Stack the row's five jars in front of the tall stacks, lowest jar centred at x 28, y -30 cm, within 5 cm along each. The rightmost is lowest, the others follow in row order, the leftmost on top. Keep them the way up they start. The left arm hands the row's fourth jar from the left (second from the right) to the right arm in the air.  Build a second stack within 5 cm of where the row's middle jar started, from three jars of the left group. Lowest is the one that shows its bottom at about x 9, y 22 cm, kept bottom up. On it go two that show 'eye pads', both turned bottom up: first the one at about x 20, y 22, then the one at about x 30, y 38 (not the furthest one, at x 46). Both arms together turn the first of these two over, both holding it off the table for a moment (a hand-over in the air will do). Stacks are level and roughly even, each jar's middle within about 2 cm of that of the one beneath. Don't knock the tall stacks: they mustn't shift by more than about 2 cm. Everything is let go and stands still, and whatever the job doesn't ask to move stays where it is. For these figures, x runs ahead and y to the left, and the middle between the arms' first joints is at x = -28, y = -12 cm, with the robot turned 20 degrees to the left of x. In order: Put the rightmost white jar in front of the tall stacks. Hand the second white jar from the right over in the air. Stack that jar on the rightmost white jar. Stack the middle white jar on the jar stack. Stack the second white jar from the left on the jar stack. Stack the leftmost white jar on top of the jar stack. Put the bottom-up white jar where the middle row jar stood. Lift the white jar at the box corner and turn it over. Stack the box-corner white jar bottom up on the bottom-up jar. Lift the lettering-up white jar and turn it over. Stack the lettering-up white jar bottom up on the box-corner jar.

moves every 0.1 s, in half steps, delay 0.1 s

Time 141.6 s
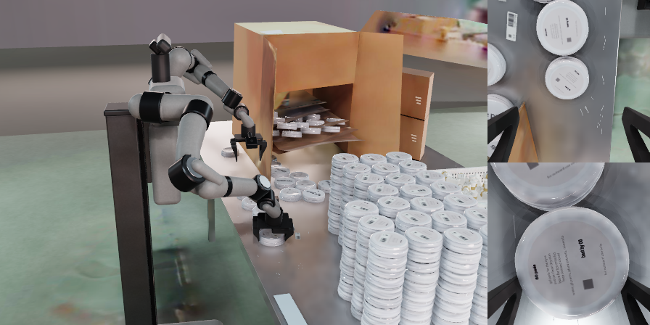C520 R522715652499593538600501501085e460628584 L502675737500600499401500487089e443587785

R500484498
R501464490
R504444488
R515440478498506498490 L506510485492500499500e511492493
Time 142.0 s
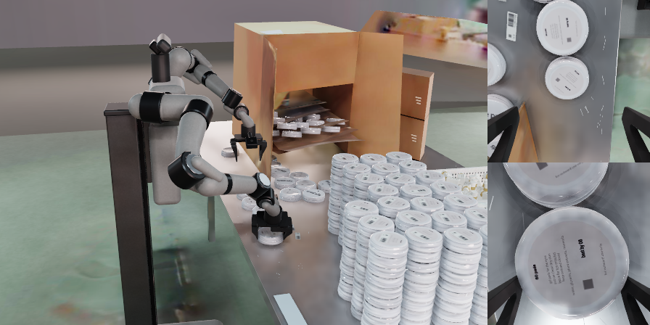C520 R520712651497592538600503501085e460624583 L502675737500600499401500487089e443587785

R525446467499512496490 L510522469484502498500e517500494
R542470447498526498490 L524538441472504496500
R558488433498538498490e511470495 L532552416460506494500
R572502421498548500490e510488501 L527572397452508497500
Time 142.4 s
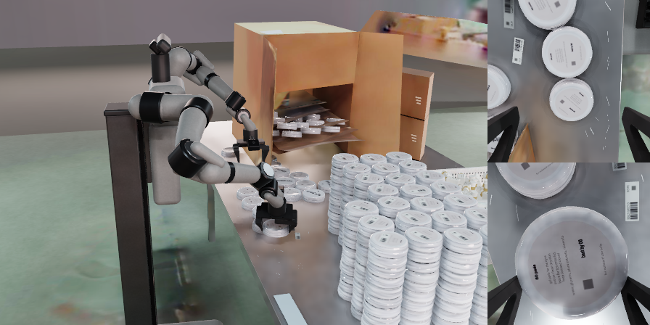C520 R526703643503592538599502488085e461616580 L506680729502599485401501489089e446590785

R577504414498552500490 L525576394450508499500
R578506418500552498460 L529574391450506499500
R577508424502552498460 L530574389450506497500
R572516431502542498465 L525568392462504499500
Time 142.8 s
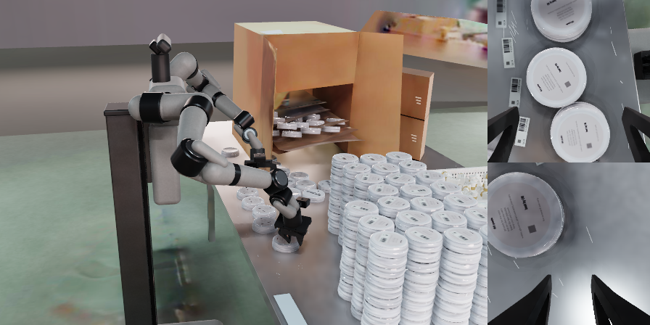C520 R541705625516593532588501453027e463616581 L513694709503588452400500495089e451607783

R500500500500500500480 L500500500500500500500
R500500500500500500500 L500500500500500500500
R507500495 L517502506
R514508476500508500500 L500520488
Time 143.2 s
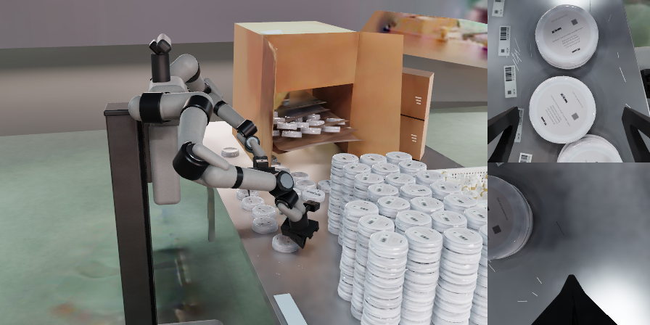C520 R546706620519593530583501445000e463618582 L516698704503583445400501495089e453614781

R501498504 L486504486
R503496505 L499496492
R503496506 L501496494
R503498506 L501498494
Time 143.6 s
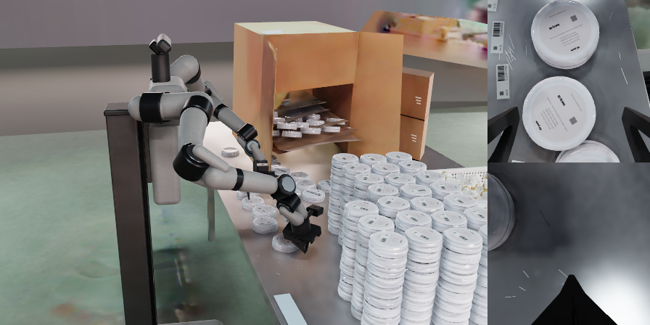C520 R546707617520594529582501443000e464619582 L514701703502583444400499494089e454616781

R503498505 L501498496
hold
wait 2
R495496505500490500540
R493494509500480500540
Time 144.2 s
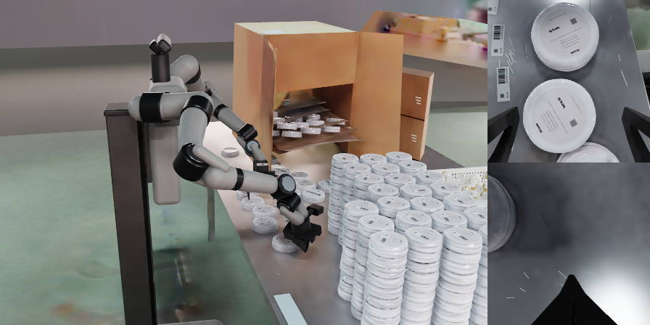C520 R547706618520593530583501444004e464619582 L514700702502583444400499495089e454617781

R484490516500462500540
R475488517498448500540
R475482519498442500540
R477482519498444500532
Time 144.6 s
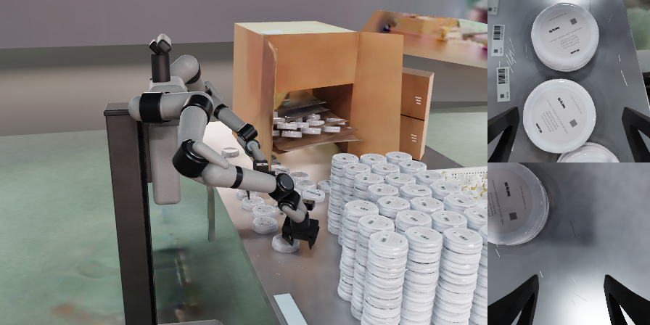C520 R543704623510592537595501470065e463616581 L514700702502583444400499495089e454617781

R468498528498456500516
R461514537498468500505
R458524541500482502500
R461530537500494502500
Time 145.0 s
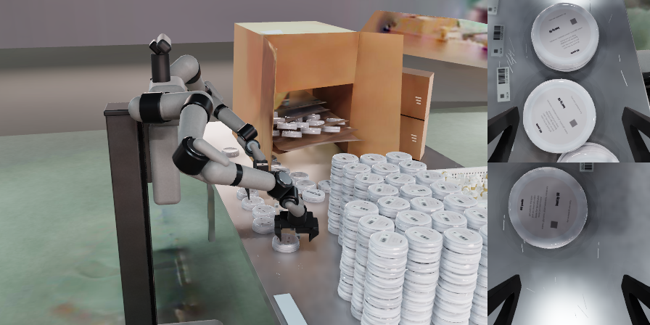C520 R538703630501593538600500498089e464615581 L514700702502583444400499495089e454617781

R475522519
R489512509
R500504498
R503502496
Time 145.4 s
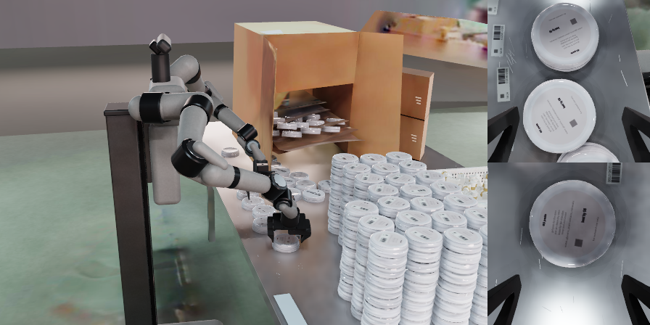C520 R533707633498592538600502501089e463616581 L514700702502583444400499495089e454617781

R503502496
R502502498
hold
hold
hold
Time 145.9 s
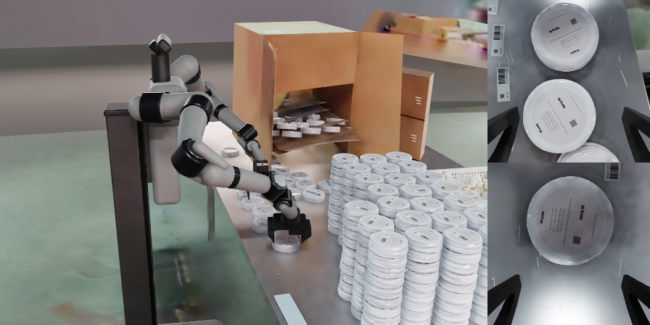C520 R533707633499593537600501500089e463617581 L514700702502583444400499495089e454617781

hold
R499514504
R501528506
R500538516
R498546518500498502500
R494536527
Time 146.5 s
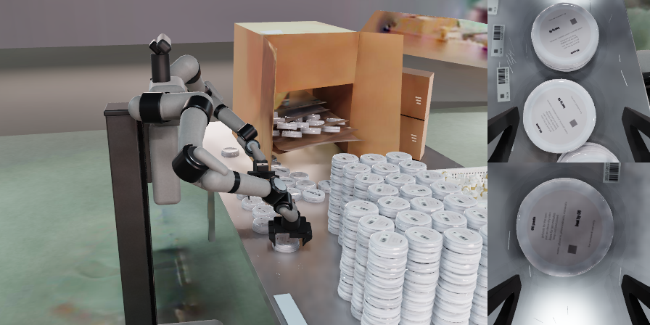C520 R535712635501593537600499501089e463621583 L514700702502583444400499495089e454617781

R494522529
R497508524
R497502520
R497502510
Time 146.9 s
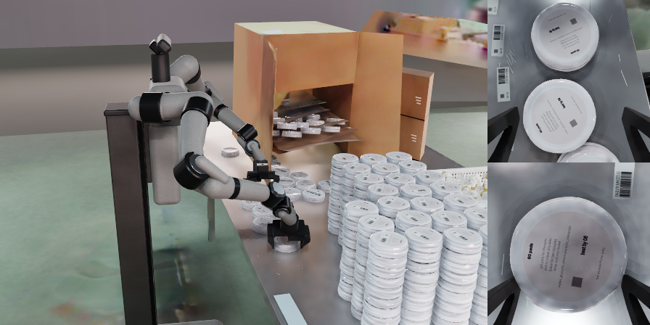C520 R534716640500593537600500501089e463627585 L514700702502583444400499495089e454617781

hold
hold
hold
hold
